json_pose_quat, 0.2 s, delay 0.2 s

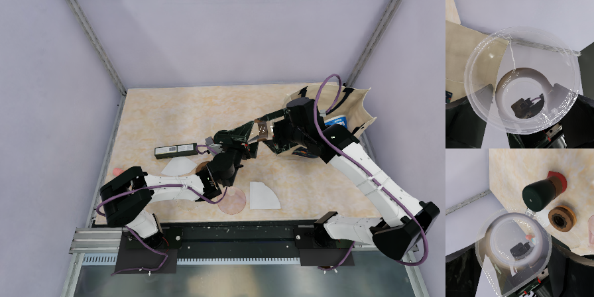R 283 -94 291, 67 34 -65, -62 -22 -75, 75. L 287 -54 275, 94 -33 5, 5 29 96, 80. Camera -172 16 942, 51 4 -86, 0 -100 -4
{"right": {"position": [0.283, -0.094, 0.291], "rotation": [0.363, -0.756, 0.506, -0.202], "gripper": 0.075}, "left": {"position": [0.287, -0.054, 0.275], "rotation": [0.646, 0.496, 0.478, 0.329], "gripper": 0.080}}

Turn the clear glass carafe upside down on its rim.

{"right": {"gripper": 0.040}, "left": {"gripper": 0.039}}
